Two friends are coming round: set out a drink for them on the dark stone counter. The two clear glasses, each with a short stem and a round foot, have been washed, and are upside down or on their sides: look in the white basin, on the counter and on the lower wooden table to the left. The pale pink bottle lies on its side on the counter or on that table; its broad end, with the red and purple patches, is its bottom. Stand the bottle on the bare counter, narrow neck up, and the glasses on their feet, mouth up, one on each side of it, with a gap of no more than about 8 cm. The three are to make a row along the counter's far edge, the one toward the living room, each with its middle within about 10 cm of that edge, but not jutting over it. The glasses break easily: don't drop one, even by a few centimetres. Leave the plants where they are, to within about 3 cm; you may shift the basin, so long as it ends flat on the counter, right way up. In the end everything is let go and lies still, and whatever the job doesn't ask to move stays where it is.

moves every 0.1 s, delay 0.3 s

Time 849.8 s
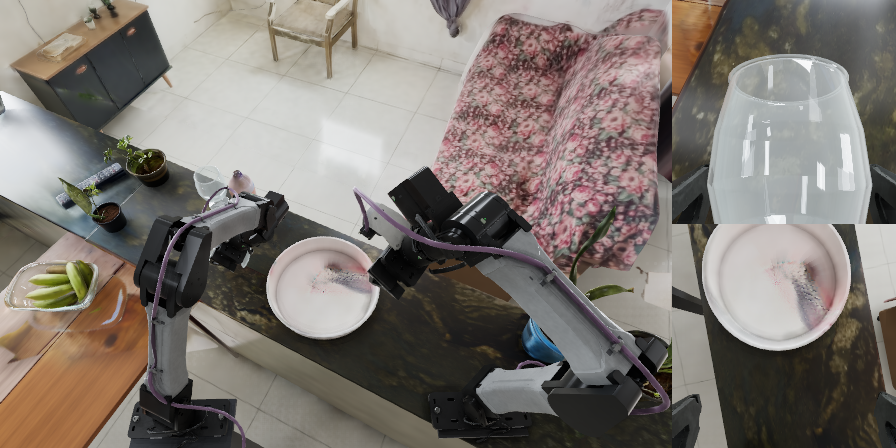C556 R521656336465589529562499579089 L421713379430569518524499597080

L500509501
L500511501
L500513500500501500500
L500515499
L499515499
L500513501
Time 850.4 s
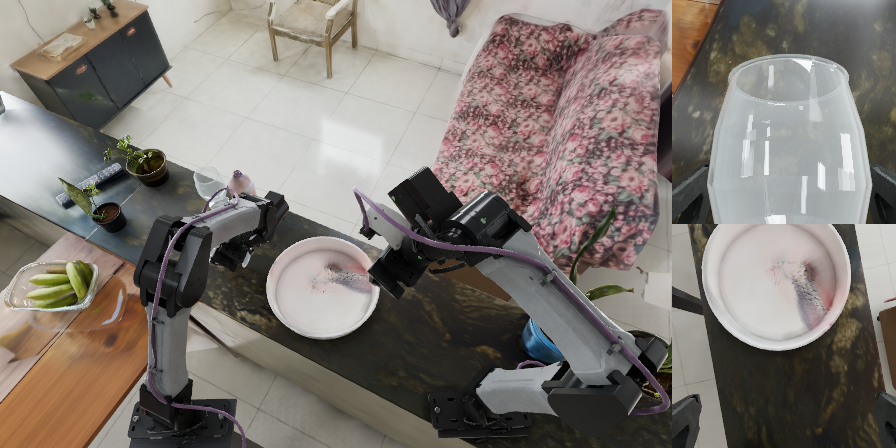C556 R521656336465589529562499579089 L421714380430569519525498597080

L500510502
L500509501
L500509500
L499508500
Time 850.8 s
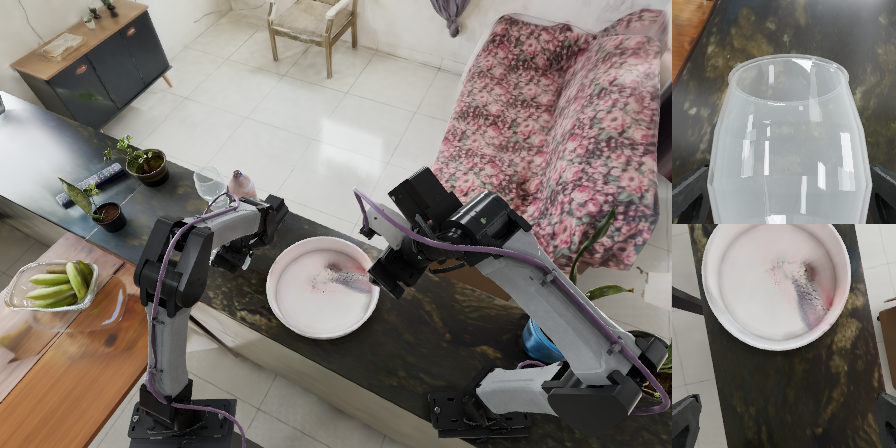C556 R521656336465589529562499579089 L421716379430569520525497597080

L499508499
L499508499497500502500
L499508499497500502500
L499508499
L499506499
L500503500
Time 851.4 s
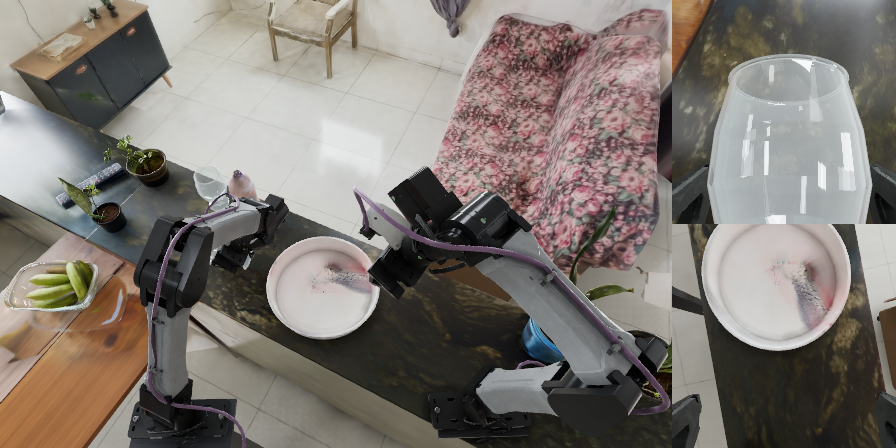C556 R521656336465589529562499579089 L421716380431569520525497597080

L501503499
L501503499
L501503499
L502503499
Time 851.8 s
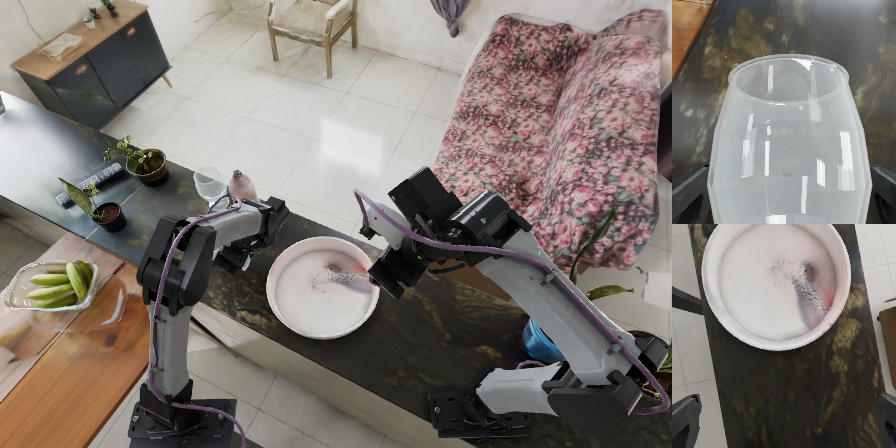C556 R521656336465589529562499579089 L420718380429568520526499597080

L501503499
L501503499
L501503499
L501503499
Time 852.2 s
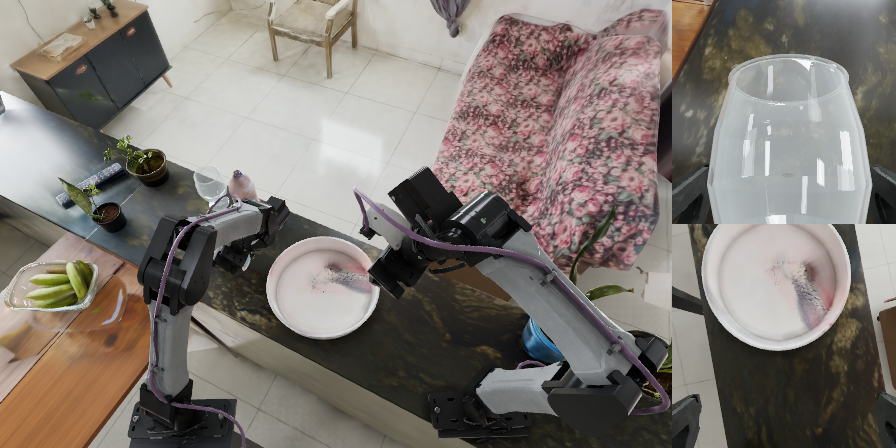C556 R521656336465589529562499579089 L420718380429567519526499597080

L501503499
L501503499500500498514
L501503499500500498510
L501502499500500499507
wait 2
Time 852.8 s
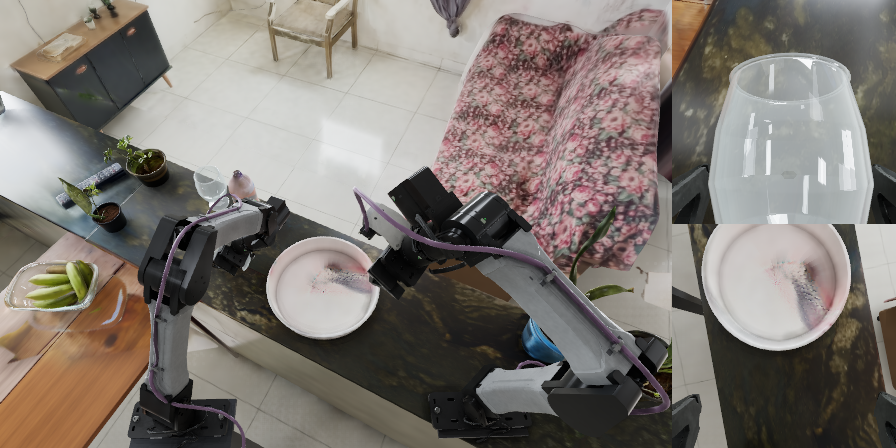C556 R521656336465589529562499579089 L420718380429568519526499597085

hold
L501501499498500494500
L503501500497500489500
L504500500495501481500
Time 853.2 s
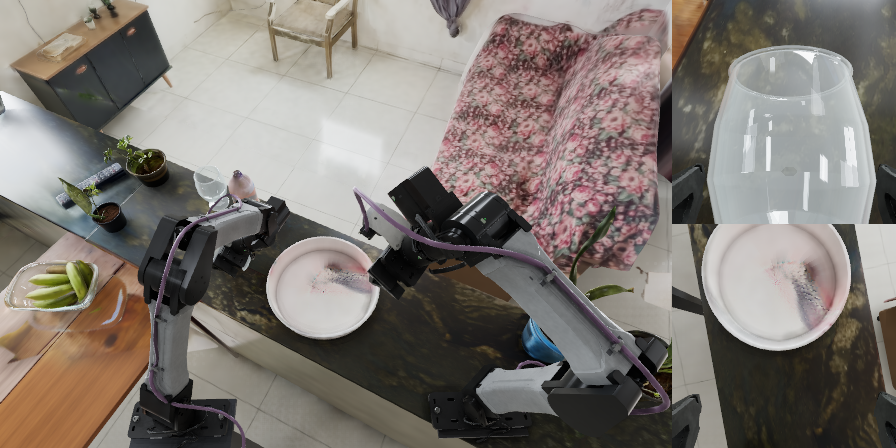C556 R521656336465589529562499579089 L421718379430569519525499597089

L503496501495500476500
L502491502495500473500
L505488503496500471500
L507489503496501470500
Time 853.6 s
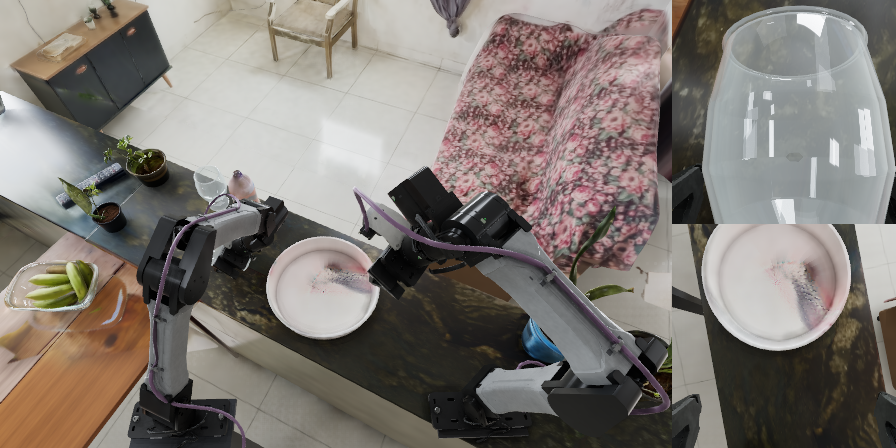C556 R521656336465589529562499579089 L422722378437576515526503596089

L508490503496502470500
L508490503495502470500
L509489504496502470500
L510487505496502469500
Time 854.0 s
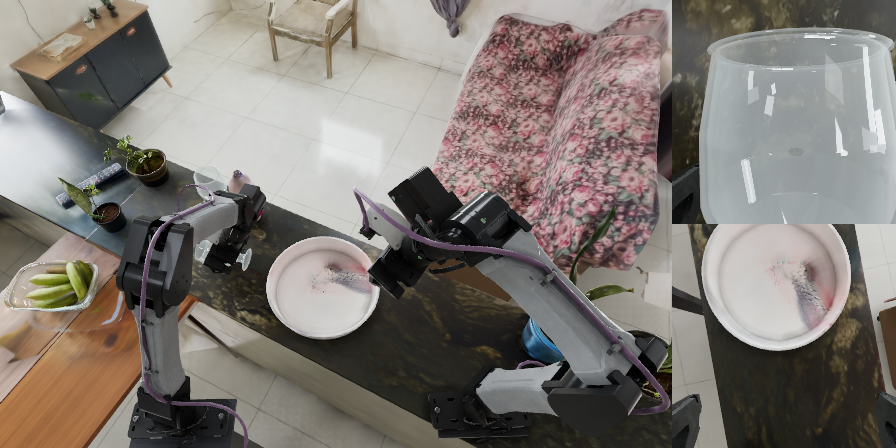C556 R521656336465589529562499579089 L421722378459591508524502597089

L510486505497502469500
L509485505497501469500
L509487504496502470500
L510489503495502470500
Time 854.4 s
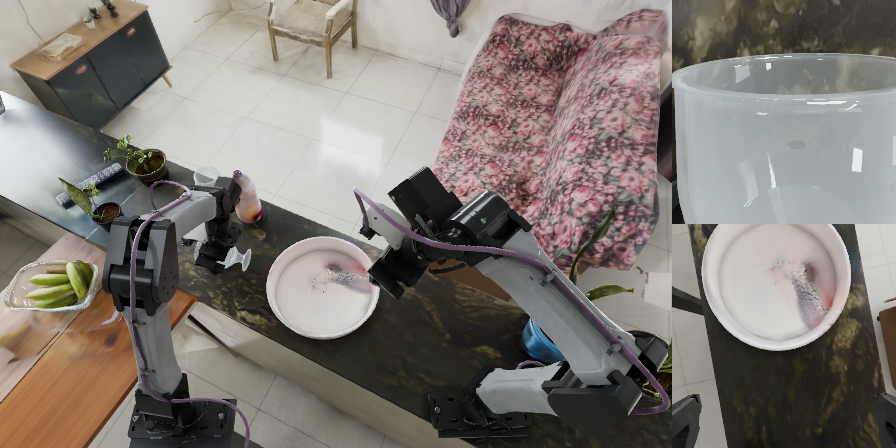C556 R521656336465589529562499579089 L421723378482598501524503597089

L510494502494502470500
L510498499493502470500
L509497498493501470500
L509495500495501475500
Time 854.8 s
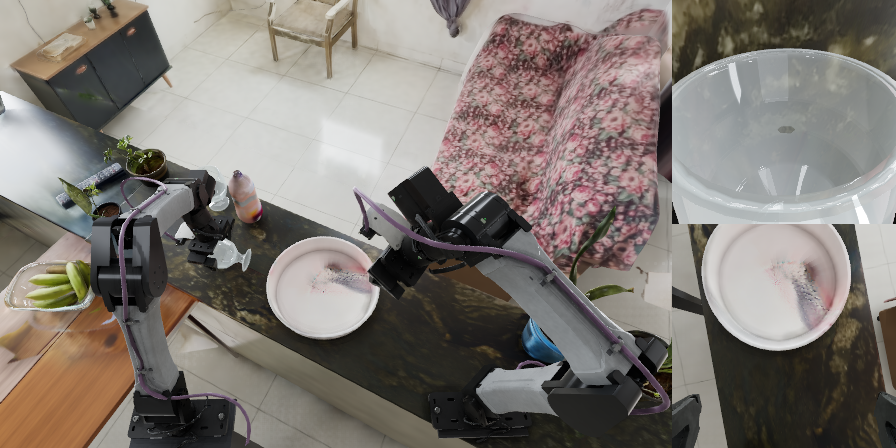C556 R521656336465589529562499579089 L421721379513599497523500597089

L508493502497501479500
L508491502499501486500
L507492501499500490500
L506492501500500494500
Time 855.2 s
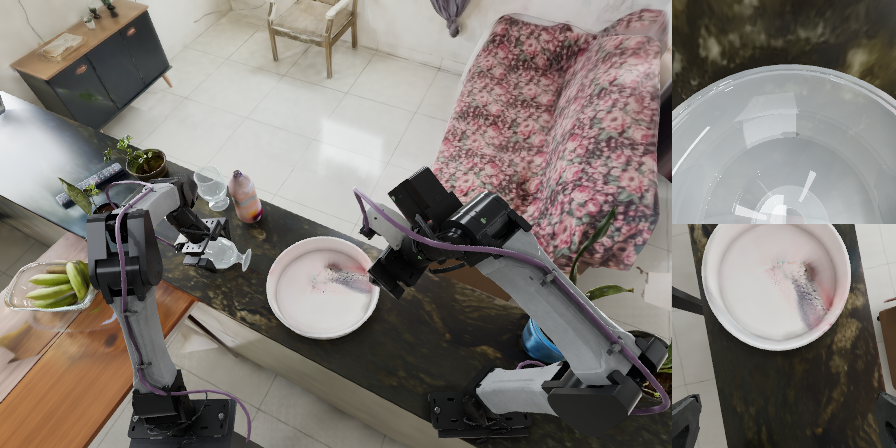C556 R521656336465589529562499579089 L421723379537593490523501597089

L504493501500499495500
L503494501500499496495
L502495501500499497495
L501495502500499498491
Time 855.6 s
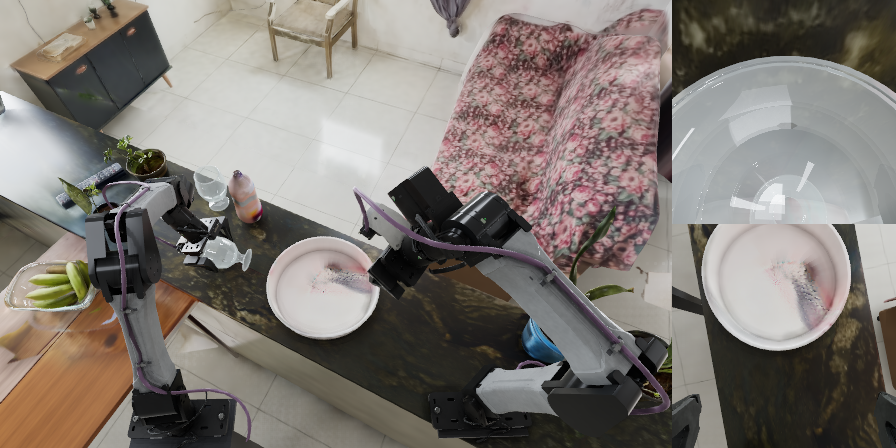C556 R521656336465589529562499579089 L422722379543590490524500597089

L500496502500499499491
L499498502500500499491
L500498501500500499491
L500498501500500500495
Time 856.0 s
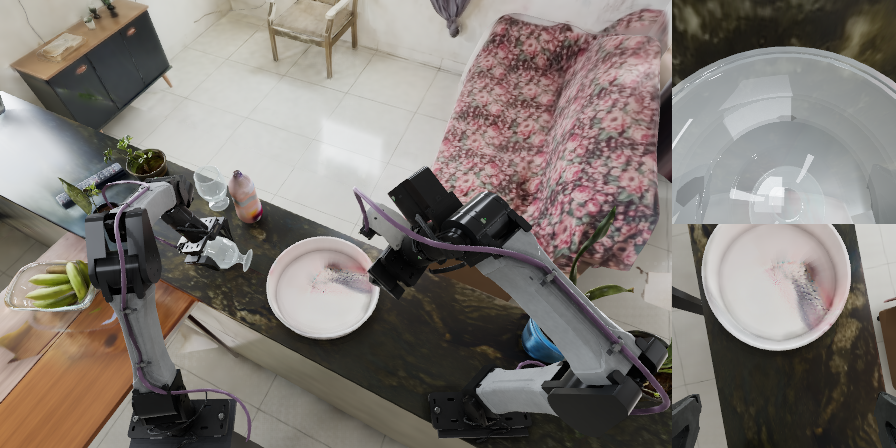C556 R521656336465589529562499579089 L423722379545588490524499597081

L500498500500500500495
L500498500500500500495
L500499500500500500506
hold
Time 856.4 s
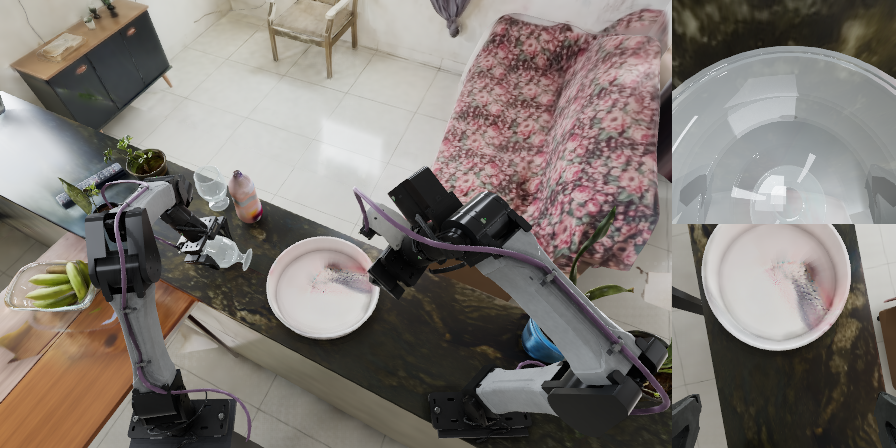C556 R521656336465589529562499579089 L423721379546588489524499597080

hold
L500492500
L500486499
L500475499505503507500
L500466500509506513500
